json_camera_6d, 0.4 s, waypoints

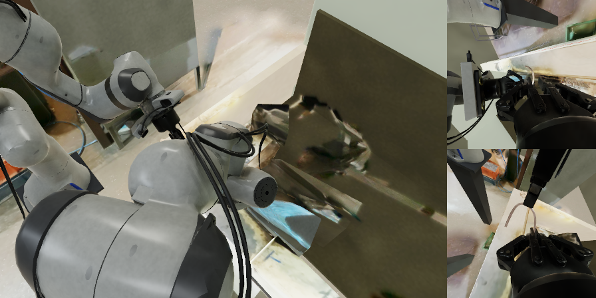R -39 56 970, -39 -12 92, 53 -84 12, 5. L -104 25 941, 48 81 33, -31 -19 93, 24. Camera 972, -1 -52 -85
{"right": {"position": [-0.039, 0.056, 0.970], "rotation": [-0.753, -0.534, -0.385, 0.533, -0.838, 0.119], "gripper": 0.005}, "left": {"position": [-0.104, 0.025, 0.941], "rotation": [-0.819, 0.551, -0.160, -0.311, -0.191, 0.931], "gripper": 0.024}}

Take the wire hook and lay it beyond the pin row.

{"right": {"position": [-0.018, 0.081, 0.963], "rotation": [-0.798, -0.541, -0.264, 0.506, -0.841, 0.191], "gripper": 0.000}, "left": {"position": [-0.103, -0.022, 0.952], "rotation": [-0.885, 0.458, -0.088, -0.263, -0.334, 0.905], "gripper": 0.024}}
